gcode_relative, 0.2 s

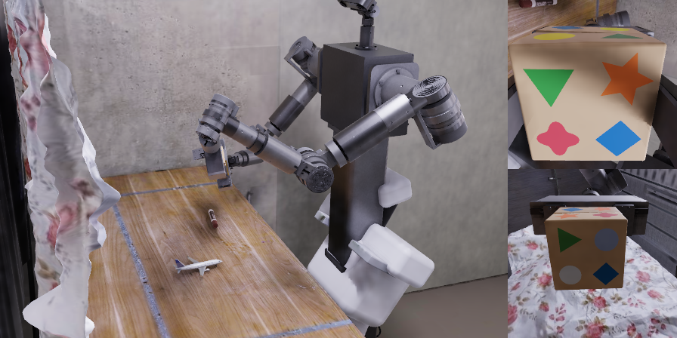R 510 75 312, 29 83 48, 1 -51 86, 80. L 546 144 347, -29 -83 -48, 1 -51 86, 49. Camera 983 1680 891, -32 -88 -34, -94 34 0

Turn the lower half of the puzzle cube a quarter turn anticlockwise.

T1 G91 G1 X0.9 Y0.7 Z0.7
T2 G91 G1 X0.0 Y0.0 Z0.0 A0.0 B0.0 C0.0 S6.0
